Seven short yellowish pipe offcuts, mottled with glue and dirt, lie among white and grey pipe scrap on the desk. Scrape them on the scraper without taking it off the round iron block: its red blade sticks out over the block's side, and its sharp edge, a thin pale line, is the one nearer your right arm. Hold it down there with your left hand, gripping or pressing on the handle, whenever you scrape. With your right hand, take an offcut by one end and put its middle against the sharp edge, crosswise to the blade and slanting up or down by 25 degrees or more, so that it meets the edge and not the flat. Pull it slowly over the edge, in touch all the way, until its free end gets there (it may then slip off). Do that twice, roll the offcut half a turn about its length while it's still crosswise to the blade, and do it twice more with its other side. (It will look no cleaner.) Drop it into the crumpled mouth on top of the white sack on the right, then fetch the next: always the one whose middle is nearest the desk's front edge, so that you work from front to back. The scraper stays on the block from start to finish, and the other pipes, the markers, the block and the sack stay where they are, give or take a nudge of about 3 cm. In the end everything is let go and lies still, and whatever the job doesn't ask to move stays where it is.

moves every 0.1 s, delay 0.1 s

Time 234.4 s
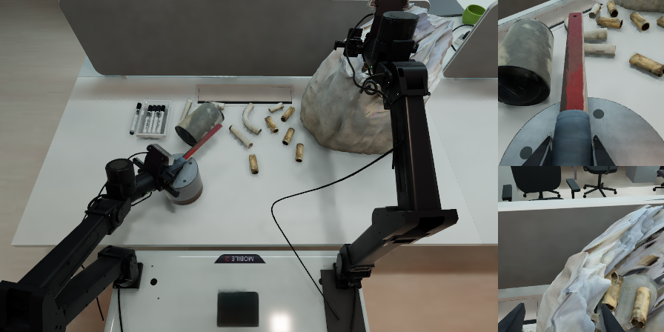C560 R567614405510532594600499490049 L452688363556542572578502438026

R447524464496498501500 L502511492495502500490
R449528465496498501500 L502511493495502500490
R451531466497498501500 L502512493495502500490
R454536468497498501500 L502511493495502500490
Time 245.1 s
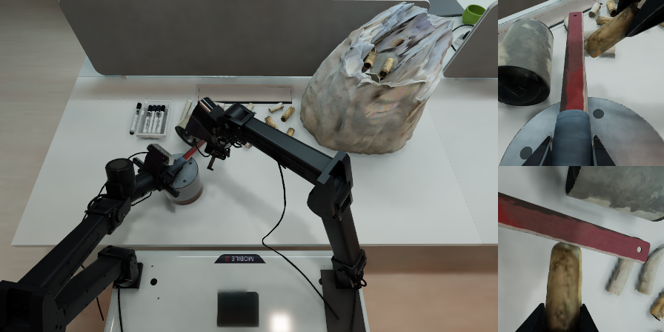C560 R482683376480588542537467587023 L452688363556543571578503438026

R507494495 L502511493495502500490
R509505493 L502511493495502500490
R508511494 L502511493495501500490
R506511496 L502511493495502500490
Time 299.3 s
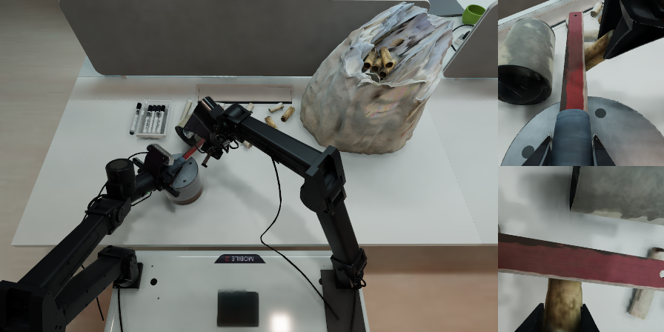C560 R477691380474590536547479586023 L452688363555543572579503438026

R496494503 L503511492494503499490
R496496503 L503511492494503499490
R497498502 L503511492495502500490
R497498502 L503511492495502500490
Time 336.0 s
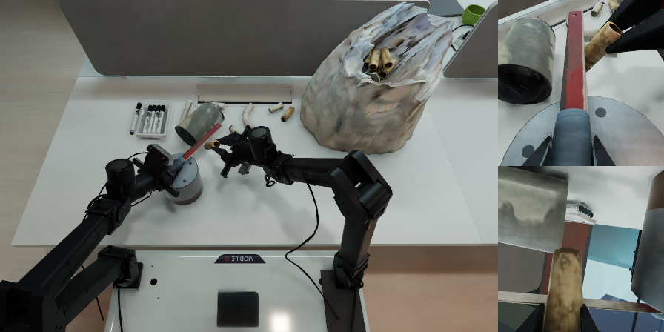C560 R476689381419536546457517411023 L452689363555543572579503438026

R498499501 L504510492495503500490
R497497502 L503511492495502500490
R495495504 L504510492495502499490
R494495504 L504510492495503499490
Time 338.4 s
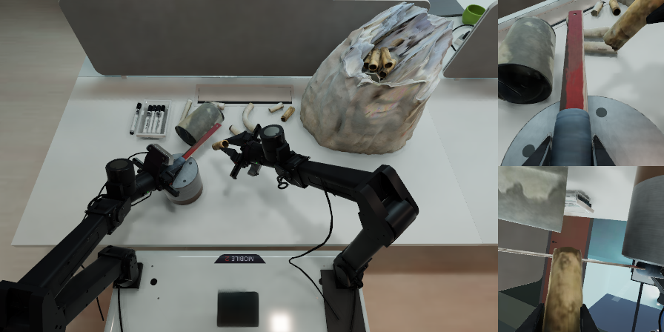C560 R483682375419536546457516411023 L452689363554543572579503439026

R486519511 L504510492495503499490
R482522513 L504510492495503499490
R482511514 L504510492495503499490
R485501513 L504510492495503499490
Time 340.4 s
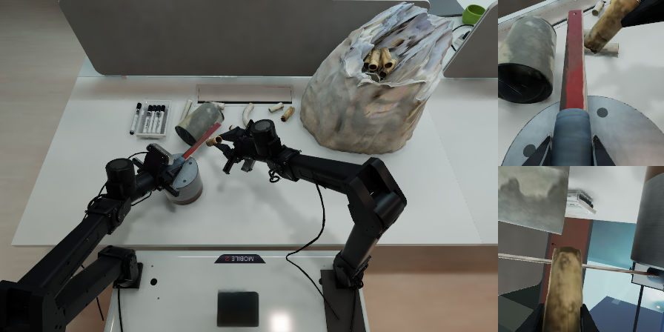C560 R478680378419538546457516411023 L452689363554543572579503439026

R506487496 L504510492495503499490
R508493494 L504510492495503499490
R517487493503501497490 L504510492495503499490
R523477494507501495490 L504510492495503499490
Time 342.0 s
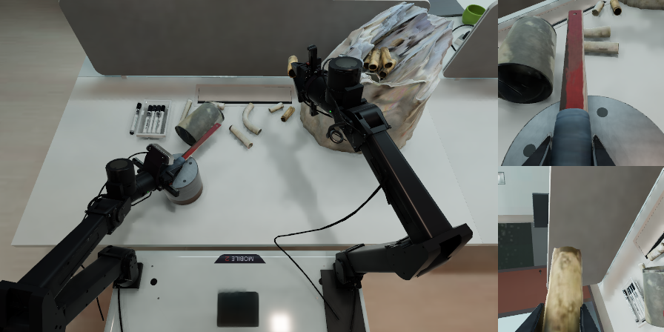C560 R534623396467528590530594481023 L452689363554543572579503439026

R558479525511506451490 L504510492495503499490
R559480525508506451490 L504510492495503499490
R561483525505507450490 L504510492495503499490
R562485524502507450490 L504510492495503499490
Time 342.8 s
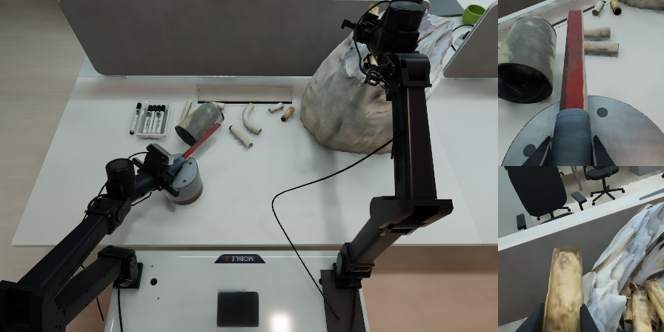C560 R582609417515526595597515481023 L452689363554543572579503439026

R551506520496502483490 L504510492495503499490
R540510517497500492490 L504510492495503499490
R526507512499498497490 L504510492495503499490
R516504509 L504510492495503499490
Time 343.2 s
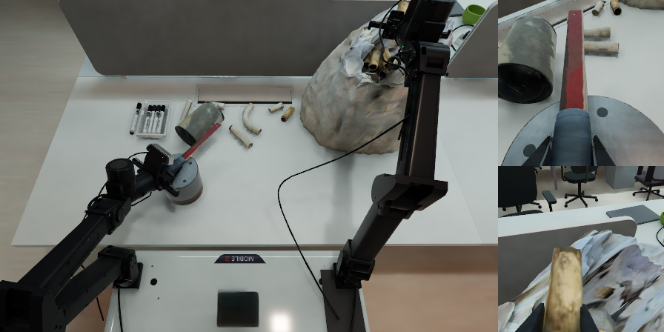C560 R600613423521528594598501478023 L452689363554543572579503439026

R506500505 L504510492495503499490
R502498503 L504510492495503499490
L504510492495503499490
L504510492495503499490
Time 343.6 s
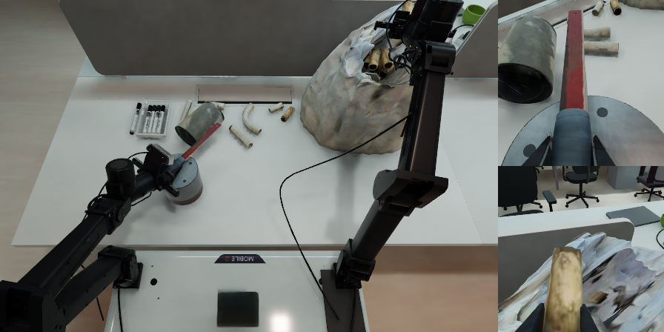C560 R601612424519527594598501480023 L452689363554543572579503439026

L504510492495503499490
L504510492495503499490
L504510492495503499490
L504510492495503499490
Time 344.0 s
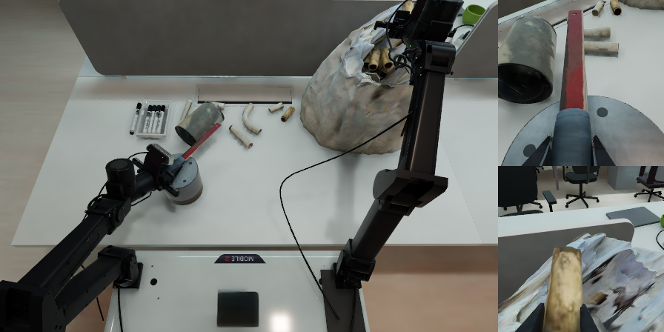C560 R601612425519527594598500480023 L452689363554543572579503439026

L504510492495503499490
L504510492495503499490
L504510492495503499490
L504510492495503499490
L504510492495503499490
R499500500500500500528 L504510492495503499490
R500500500500500500528 L504510492495503499490
R500500500500500500522 L504510492495503499490
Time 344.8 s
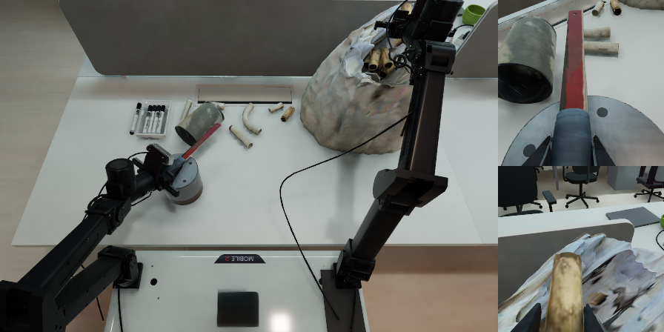C560 R601612425519527594598500480047 L452689363554543572579503439026

L504510492495503499490
L504510492495503499490
L504510492495503499490
L504510492495503499490
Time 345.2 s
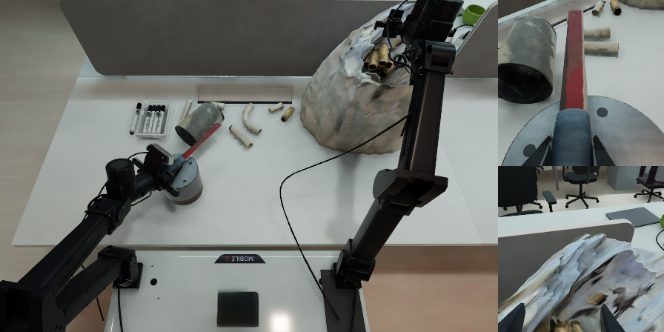C560 R601612425519527594598500480049 L452689363554543572579503439026

R493500500 L504510492495503499490
R486499501 L504510492495503499490
R469497501 L504510492495503499490
R457496501 L504510492495503499490
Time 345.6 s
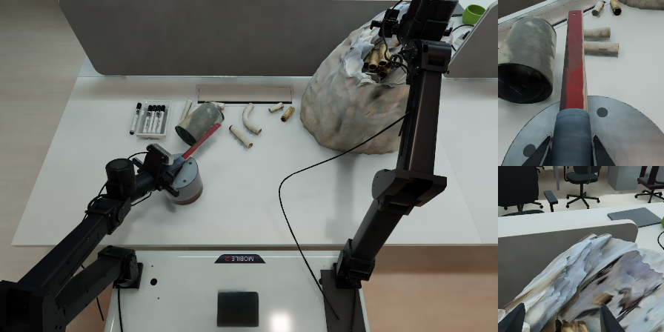C560 R595612426519527594598499480049 L452689363554543572579503439026

R442497500 L504510492495503499490
R436497498 L504510492495503499490
R434503497498504501500 L504510492495503499490
R435508498497506501500 L504510492495503499490
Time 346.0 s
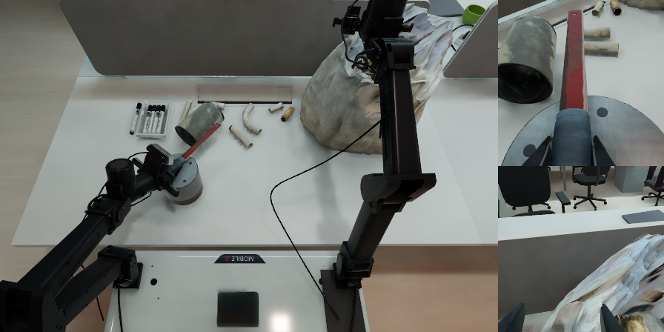C560 R569610425518525595598499482049 L452689363554543572579503439026

R438523498495508501500 L504510492495503499490
R441532497494509501500 L504510492495503499490
R450542495494510502500 L504510492495503499490
R457552494494511502500 L504510492495503499490
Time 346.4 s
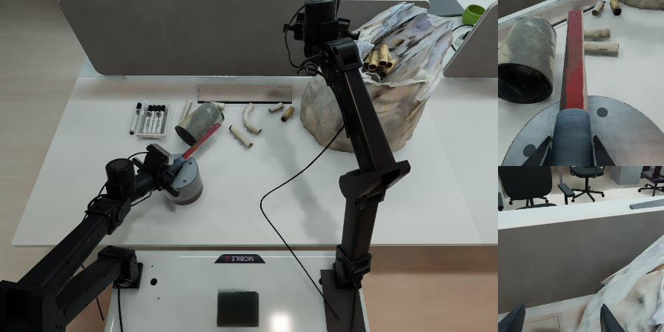C560 R544620424525531592597498475049 L452689363554543572579503439026

R470560496495512502500 L504510492495503499490
R478564498496512502500 L504510492495503499490
R488567499497512503500 L504510492495503499490
R492568500497511503500 L504510492495503499490
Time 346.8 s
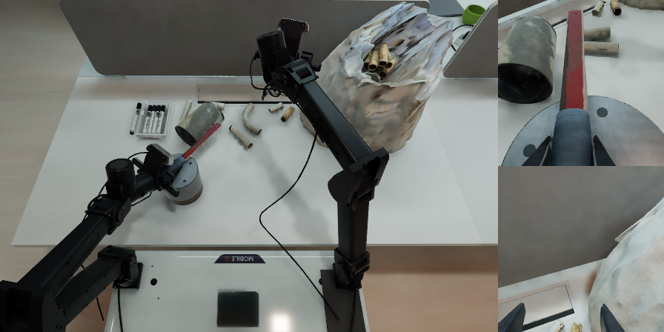C560 R533649423536540584592497462049 L452689363554543572579503439026

R497568501497511503500 L504510492495503499490
R500568502497511503500 L504510492495503499490
R504569503497511503500 L504510492495503499490
R505569503497511503500 L504510492495503499490
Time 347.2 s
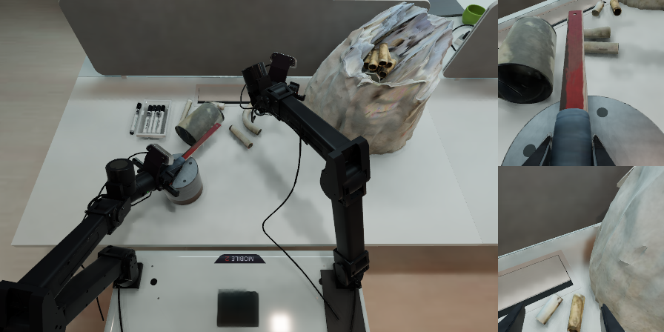C560 R532674424543545578588497453049 L452689363554543572579503439026

R507565504498510503505 L504510492495503499490
R509561504498510502505 L504510492495503499490
R508549504499508502500 L504510492495503499490
R508540502499506501500 L504510492495503499490
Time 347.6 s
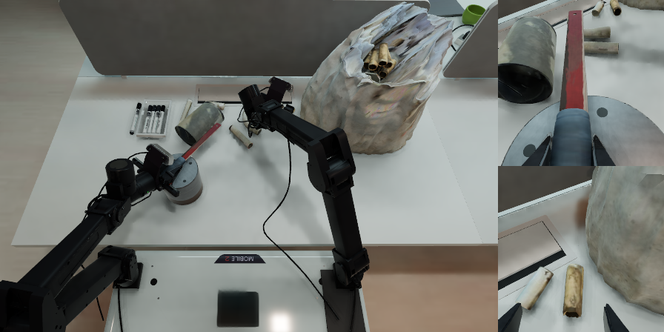C560 R534698426549550571583498444054 L452689363554543572579503439026

R506525501500504500500 L504510492495503499490
R505516500 L504510492495503499490
R503507499 L504510492495503499490
R503502499 L504510492495503499490
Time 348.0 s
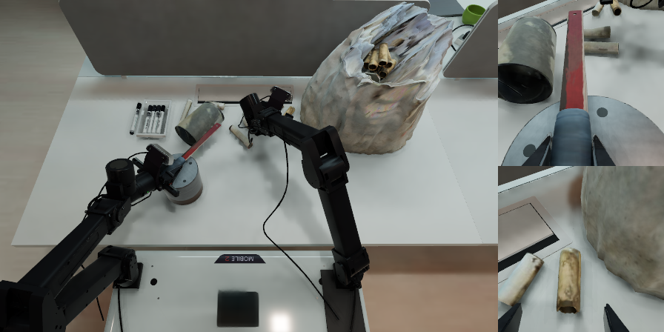C560 R534705427550551570582499442054 L452689363554543572579503439026

R503501498 L504510492495503499490
R503501498 L504510492495503499490
R504501498 L504510492495503499490
R504500498 L504510492495503499490
R503500498 L504510492495503499490
R502501498 L504510492495503499490
R502501498 L504510492495503499490
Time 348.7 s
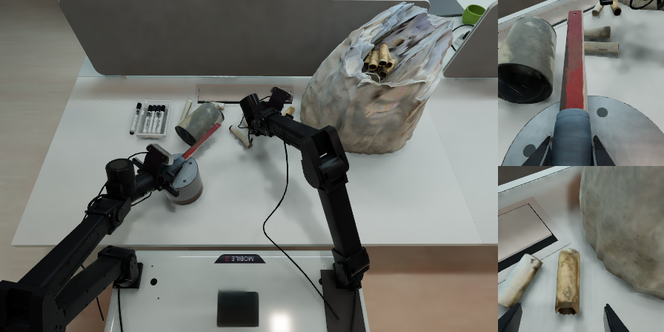C560 R535705426551550570581498442054 L452689363554543572579503439026

L504510492495503499490
L504510492495503499490
L504510492495503499490
L504510492495503499490
R501502502 L504510492495503499490
R501505503 L504510492495503499490
R503513508 L504510492495503499490
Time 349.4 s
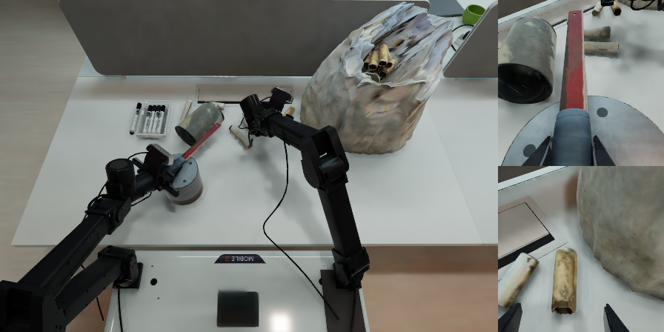C560 R536707426552550569581497441054 L452689363554543572579503439026

R504518513 L504510492495503499490
R505520515501499501490 L504510492495503499490
R504518515501498501490 L504510492495503499490
R502514513501498502492 L504510492495503499490
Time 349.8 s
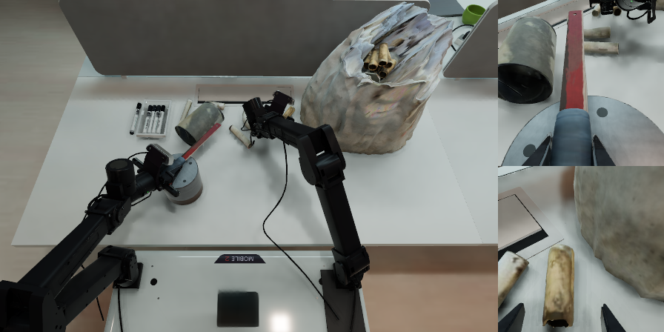C560 R538714430553550569580497440045 L452689363554543572579503439026

R501513510 L504510492495503499490
R499508508 L504510492495503499490
R498505506 L504510492495503499490
R497502505501498501460 L504510492495503499490
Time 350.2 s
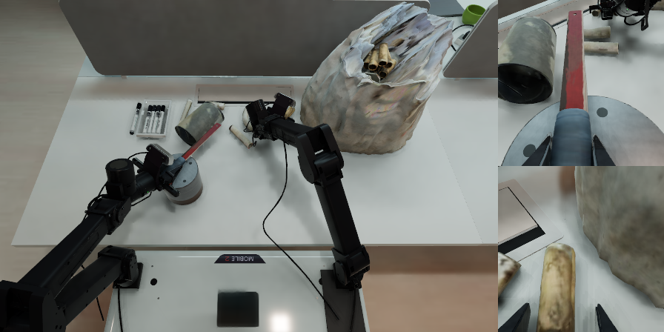C560 R540718432553550569580497441042 L452689363554543572579503439026

R497500504501498501460 L504510492495503499490
R498500503500498501473 L504510492495503499490
R498501502500499501478 L504510492495503499490
R498501502500499502478 L504510492495503499490
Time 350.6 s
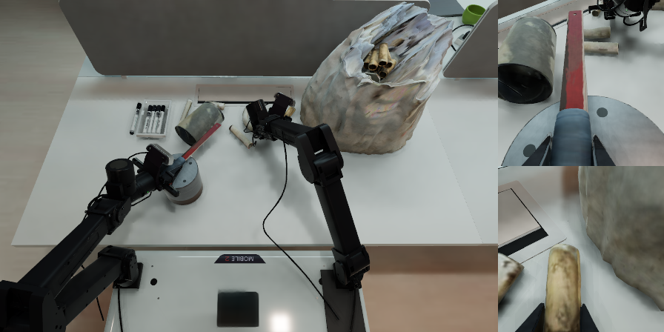C560 R540718433552549569581497441023 L452689363554543572579503439026

R498501501500499502478 L504510492495503499490
R498501501 L504510492495503499490
R498501501 L504510492495503499490
R498501501 L504510492495503499490
R498501501 L504510492495503499490
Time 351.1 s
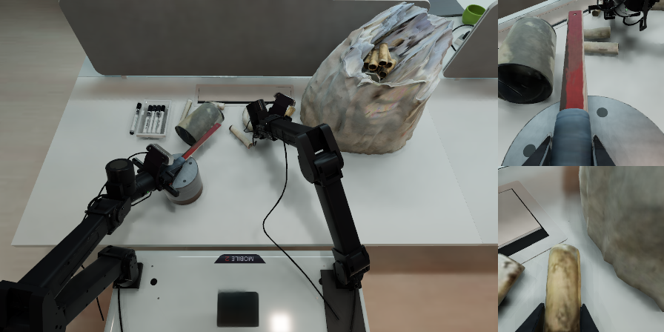C560 R539718433551550570581498442023 L452689363554543572579503439026

R498501500 L504510492495503499490
L504510492495503499490
L504510492495503500490
L504510492495503499490
L504510492495503499490
L504510492495503499490
L504510492495503500490
L504510492495503499490
L504510492495503499490
R498495499 L504510492495503499490
R497489498 L504510492495503500490
R489477490499498499490 L504510492495503500490
R482466482499497498490 L504510492495503499490
R471462471497490497490 L504510492495503499490
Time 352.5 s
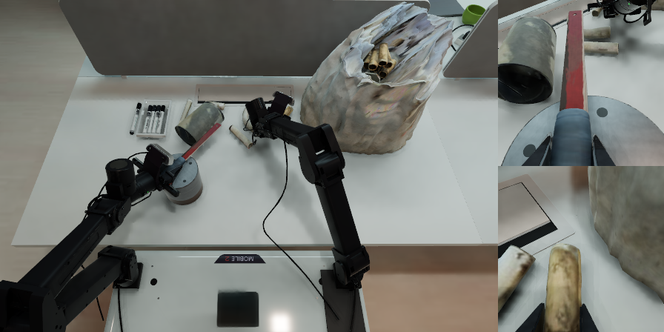C560 R534713430546554570584498446023 L452689363554543572579503439026

R465466464493483496490 L504510492495503499490
R462473460489473494490 L504510492495503499490
R461478459486466493490 L504510492495503499490
R460481459486462491490 L504510492495503499490
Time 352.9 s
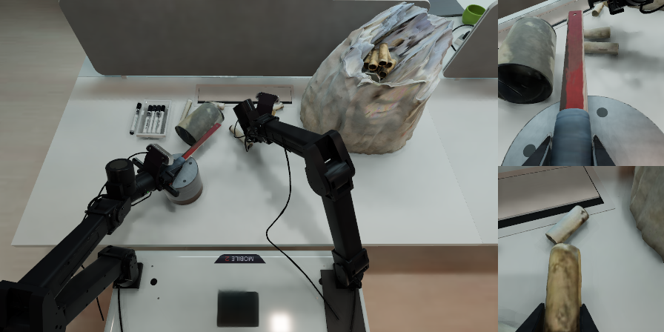C560 R517704414521564573597492479023 L452689363554543572579503439026

R460483459486459489490 L504510492495503499490
R459486457486458487490 L504510492495503499490
R459488457487457486490 L504510492495503500490
R460489458489456485490 L504510492495503499490
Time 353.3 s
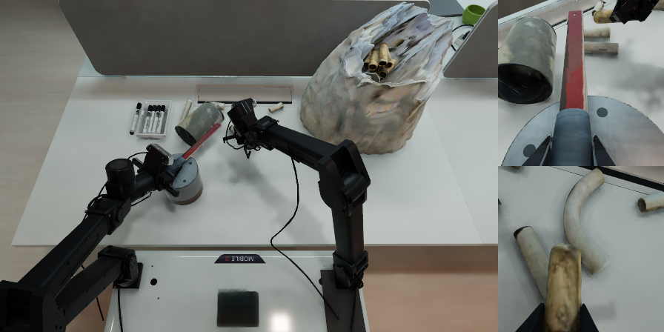C560 R500699397490579561592484536023 L452689363554543572579503439026

R460488460490456485490 L504510492495503499490
R464488467493461486490 L504510492495503499490
R468491472495467487490 L504510492495503500490
R476495483497477489490 L504510492495503500490
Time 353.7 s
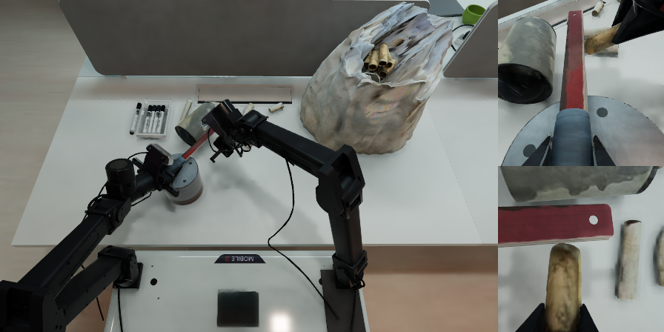C560 R483694382472587540559482579023 L452689363554543572579503439026

R481494492499485491490 L504510492495503499490
R489495500501494494490 L504510492495503499490
R496497505502499495490 L504510492495503499490
R502498506502501496490 L504510492495503499490
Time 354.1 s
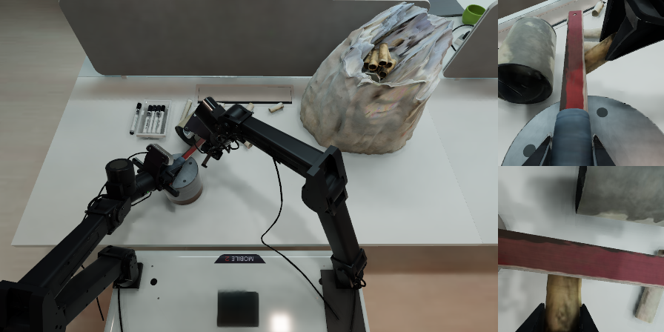C560 R476692379472590534546482587023 L452689363554543572579503439026

R504499505502501497490 L504510492495503499490
R505499505503501497490 L504510492495503499490
R504499506503501497490 L504510492495503500490
R504499506503501497490 L504510492495503499490
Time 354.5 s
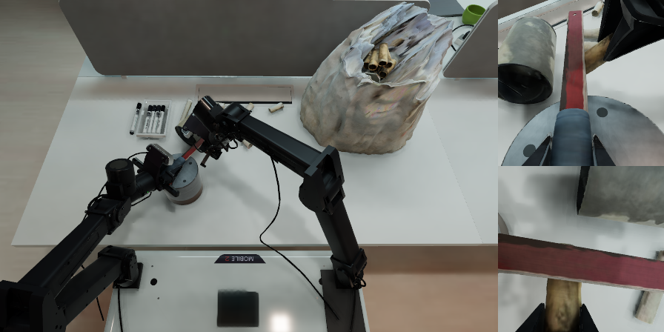C560 R476692379472590533546482587023 L452689363554543572579503439026

R504499505503501498490 L504510492495503499490
R504500504503501498490 L504510492495503499490
R502500503 L504510492495503500490
R501498503 L504510492495503500490
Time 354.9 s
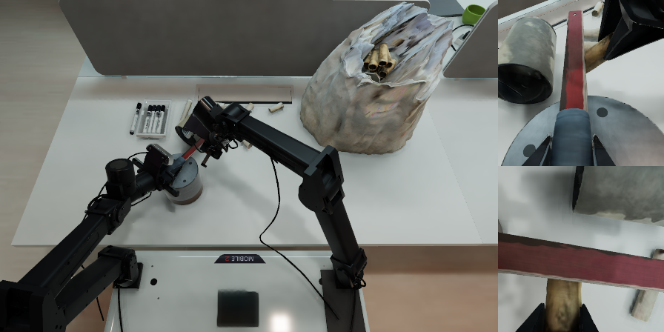C560 R477693380475590535546480586023 L452689363554543572579503439026

R500498502 L504510492495503499490
R500498501 L504510492495503499490
L504510492495503499490
L504510492495503499490
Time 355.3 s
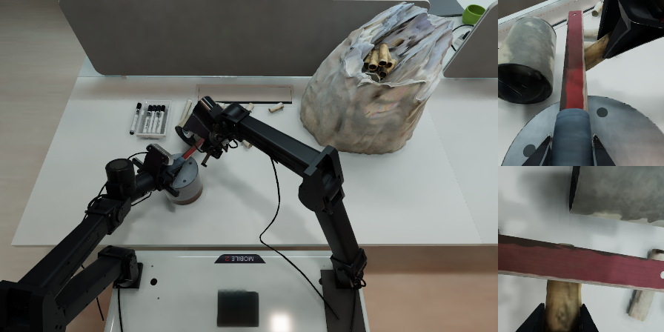C560 R477692381474590536546479586023 L452689363554543572579503439026

L504510492495503499490
R498497501 L504510492495503500490
R497494502 L504510492495503499490
R496493503 L504510492495503499490
R497497502 L504510492495503499490
R497498502 L504510492495503500490
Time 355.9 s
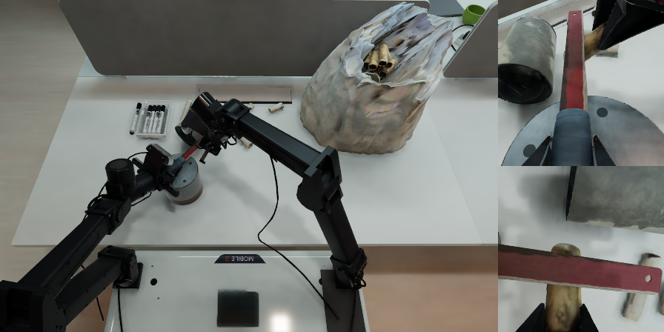C560 R476689382475590536546479586023 L452689363554543572579503439026

R497498502 L504510492495503500490
R498496501 L504510492495503500490
R499495500 L504510492495503499490
R502493498 L504510492495503499490
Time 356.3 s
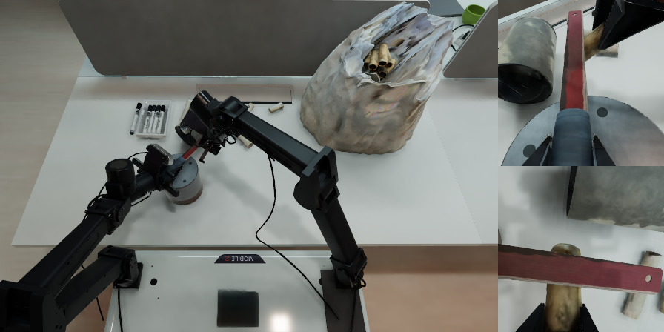C560 R476689382475590535546479586023 L452689363554543572579503439026

R504490497 L504510492495503500490
R505489496 L504510492495503500490
R505488495 L504510492495503500490
R506488495 L504510492495503499490
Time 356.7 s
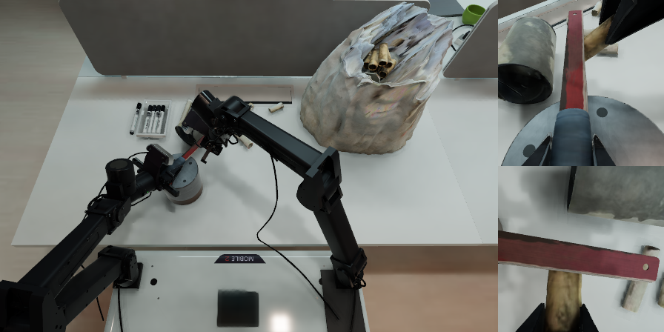C560 R478687380476591535546479586023 L452689363554543572579503439026

R506487496 L504510492495503499490
R505487496 L504510492495503499490
R505487497 L504510492495503499490
R505488497 L504510492495503499490
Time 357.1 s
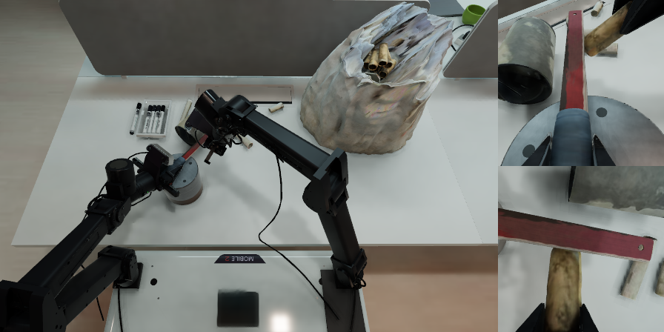C560 R481684377476591534546479586023 L452689363555543572579503439026

R505488496 L504510492495502499490
R506497495 L504510492495502499490
R508508493 L504510492495503499490
R508514494 L504510492495503499490
